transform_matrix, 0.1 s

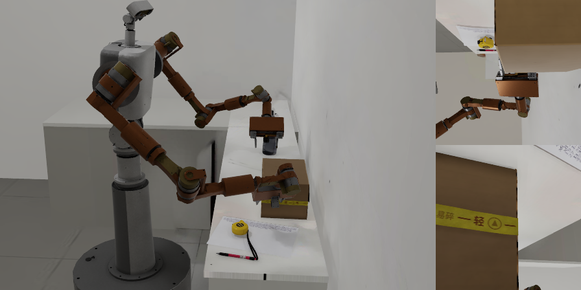R 616 -246 108, -16 65 -74, -96 -26 -2, 84. L 602 131 194, 0 -87 -49, 100 0 1, 84. Base. Head -10 50. Camera 575 -1908 934, -9 94 -34, 100 9 0
right matrix: 0.210 -0.964 -0.162 0.616 -0.714 -0.265 0.648 -0.246 -0.668 -0.020 -0.744 0.108; gripper: 0.084
left matrix: 0.011 1.000 0.002 0.602 0.495 -0.003 -0.869 0.131 -0.869 0.010 -0.495 0.194; gripper: 0.084
base: 0.000 0.000 0.000
head: -0.174 0.872

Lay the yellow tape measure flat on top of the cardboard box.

right matrix: 0.305 -0.932 -0.196 0.584 -0.783 -0.363 0.505 -0.267 -0.542 -0.001 -0.841 0.096
left matrix: 0.010 1.000 0.003 0.602 0.493 -0.002 -0.870 0.131 -0.870 0.011 -0.493 0.194
head: -0.173 0.870
